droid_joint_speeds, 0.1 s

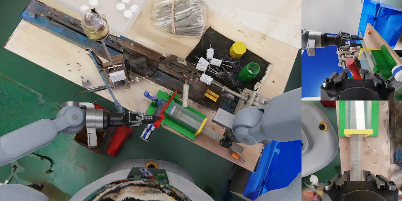R joints -124 -57 36 124 92 -19 13, 248 -272 76, -1 -2 -100, 89 -45 0, 30. L joints 41 -32 37 -103 62 -29 -22, 292 -18 160, 12 -97 -20, -6 19 -98, 31. Camera 116 -6 1044, 27 2 -96, 7 -100 0

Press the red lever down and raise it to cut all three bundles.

[0.00, 0.00, 0.00, 0.00, 0.00, 0.00, 0.00, 0.86, 0.00, 0.00, 0.00, 0.00, 0.00, 0.00, 0.00, 0.70]
